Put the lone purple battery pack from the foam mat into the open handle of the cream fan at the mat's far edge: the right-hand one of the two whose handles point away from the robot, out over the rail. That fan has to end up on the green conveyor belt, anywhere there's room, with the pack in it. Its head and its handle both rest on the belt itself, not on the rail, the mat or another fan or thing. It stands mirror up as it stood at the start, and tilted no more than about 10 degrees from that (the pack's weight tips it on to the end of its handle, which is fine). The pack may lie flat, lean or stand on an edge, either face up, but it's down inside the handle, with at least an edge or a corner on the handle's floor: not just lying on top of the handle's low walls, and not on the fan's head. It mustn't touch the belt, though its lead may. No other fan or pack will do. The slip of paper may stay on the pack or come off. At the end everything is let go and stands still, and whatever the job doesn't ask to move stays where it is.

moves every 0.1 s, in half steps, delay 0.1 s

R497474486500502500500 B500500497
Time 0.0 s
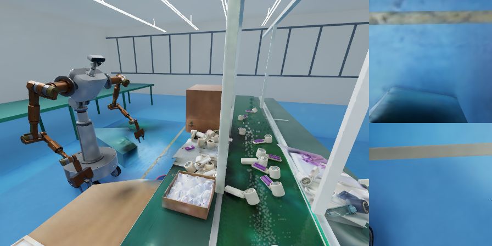C520 R297743514520598492465499406084e208635542 L356743732521597492469499405084e274628764 E500531

R487448481500506500500 L500502506
R483418466500510500500 L500502506
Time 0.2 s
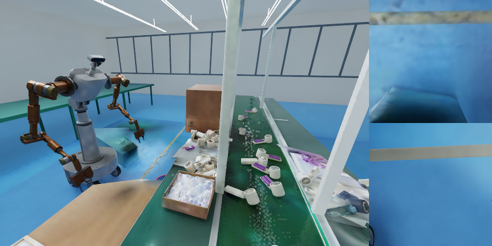C520 R297739512521597491465499406084e207635542 L356743731521597492468499405084e274628764 E500531

R479396454503512501500
R481386447500512500500 L499500504
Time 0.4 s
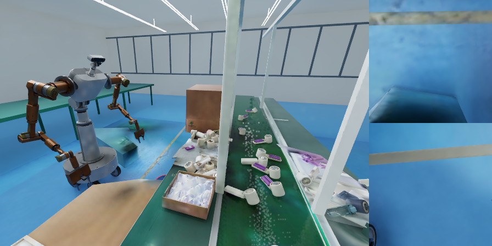C520 R296729507521597490461499408084e204634540 L357743731521597492468499405084e274628764 E500531

R480384444500512500500
R482384445500512500500
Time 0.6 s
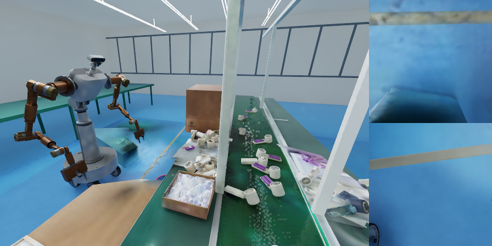C520 R294715500521597489456499410084e201632537 L357743731521597492468499405084e274628764 E500531

R486384443500510500500
R490382444500510500500
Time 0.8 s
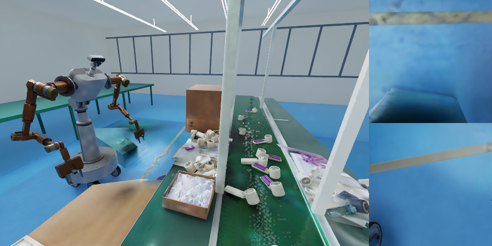C520 R293702493520597488452499412084e199631533 L357743731521597492468499405084e274628764 E500531

R493382441500512500500
R498386441500512500500
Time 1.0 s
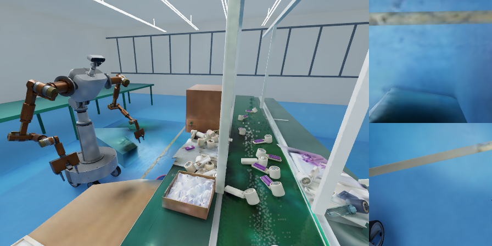C520 R292689486519597487449499414084e200631527 L357743731521597492468499405084e274628764 E500531

R500386442500512500500
R504386441499512498500e536496406
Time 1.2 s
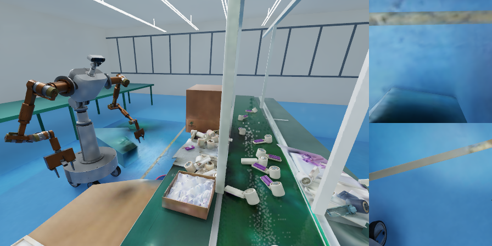C520 R292676480519597486445499417084e203631519 L357743731521597492468499405084e274628764 E500531

R510384439499512498500e544490393
R511384436500512500500
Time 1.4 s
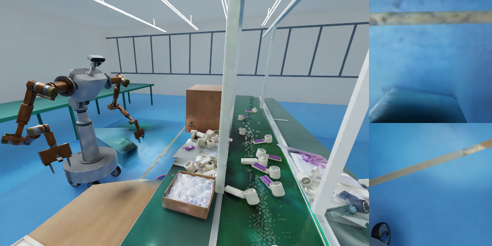C520 R293663473519597485440499420084e208631509 L357743731521597492468499405084e274628764 E500531

R514384438500510500500
R516384439500510500500
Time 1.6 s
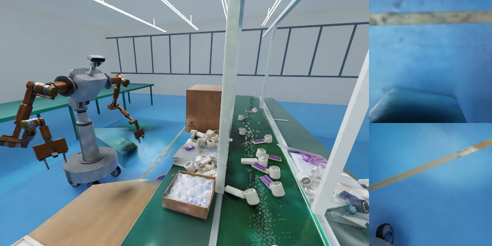C520 R294650466518597484437499423084e215630497 L357743731521597492468499405084e274628764 E500531

R519384436499512498500
R519384436499512498500e574444388
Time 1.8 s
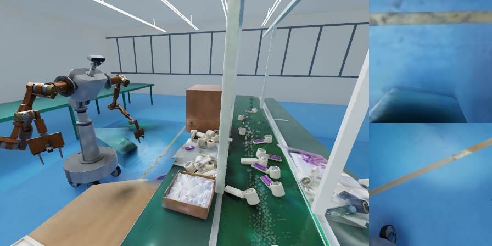C520 R296637459518597482434499425084e224626485 L357743731521597492468499405084e274628764 E500531

R518386438500510500500e566430389
R518388438500510500500
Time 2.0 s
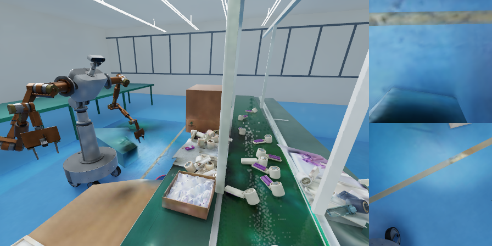C520 R298624452518597482430499428084e233620473 L357743731521597492468499405084e274628764 E500531

R519392440499510498500
R513418455499508498500
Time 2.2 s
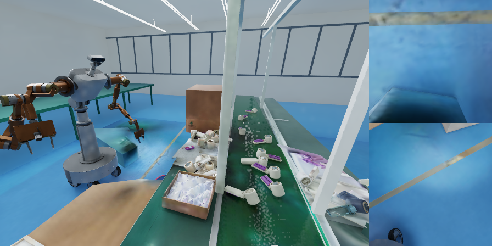C520 R299612445518597481427499431084e240612462 L357743731521597492468499405084e274628764 E500531

R509446471500506500500e506444453
R504478488e493466475
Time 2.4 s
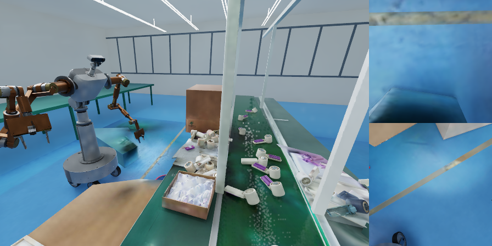C520 R301603440518596479425500434084e244605456 L357743731521597492468499405084e274628764 E500531

hold
R499508503
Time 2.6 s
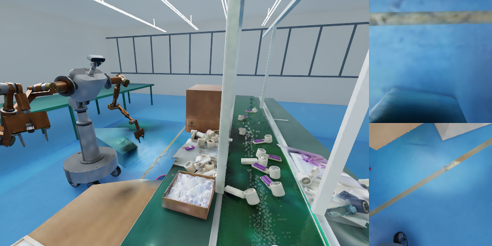C520 R301600438518596479424500435084e243601453 L357743731521597492468499405084e274628764 E500531

R499508504
R501508504
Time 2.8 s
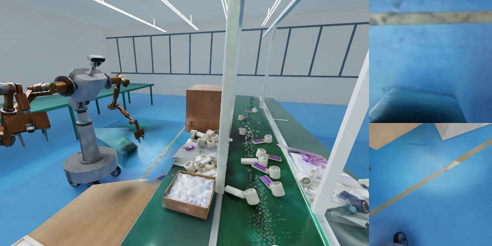C520 R301600439518596479424500434084e243601453 L357743731521597492468499405084e274628764 E500531

R501504502
hold
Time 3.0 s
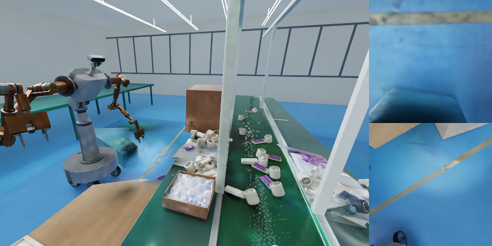C520 R301600439518596479425500434084e243602454 L357743731521597492468499405084e274628764 E500531

hold
B505499505
B509498509
B514496513
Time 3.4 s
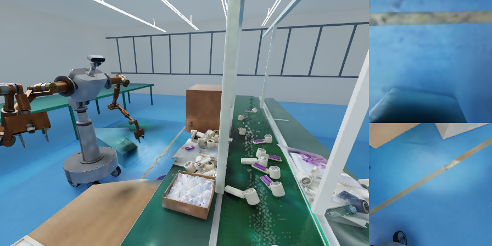C520 R302601439518596479425500434084e244602453 L357743731521597492468499405084e274628764 E500531

B517495515
B518495516
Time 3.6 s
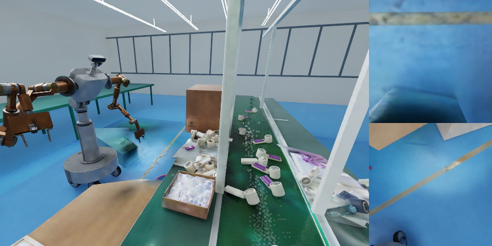C520 R305601439518596480425500433084e247602453 L357743732521597493469499405084e275628764 E500531

B519495516
B519495516
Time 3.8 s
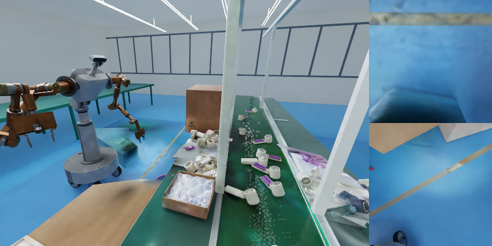C520 R311601439518596480427500432084e252602452 L358743732521597493471499404084e275628763 E500531

B519494516
B518494516
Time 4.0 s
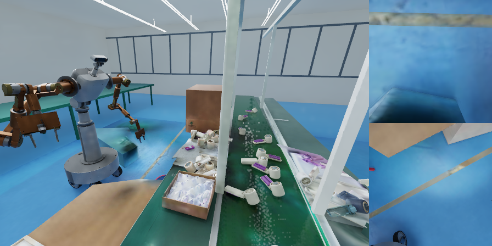C520 R316601439519596480428500431084e258602451 L359743733521597493472499404084e275628762 E500531

B518494516
B518494516
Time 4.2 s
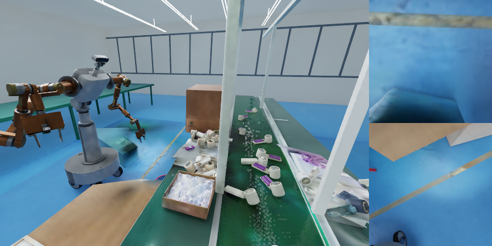C520 R322601439519596480429500430084e263602450 L360743734522597494474499404084e276628762 E500531

B518495516
B519495517
